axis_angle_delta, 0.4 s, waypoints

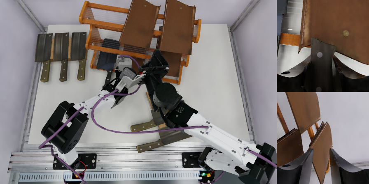R 368 -51 346, 97 26 1, 7 -29 95, 30. L 423 69 38, 82 -5 -57, -7 -100 -1, 29. Camera 56 15 885, 31 -2 -95, -1 -100 1

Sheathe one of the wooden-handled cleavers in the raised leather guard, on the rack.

right position: 0.0 0.0 0.1; rotation: 0.70 0.63 0.35 0.9
left position: -0.2 -1.6 -1.5; rotation: -0.53 0.50 -0.68 5.7; gripper: 0.0
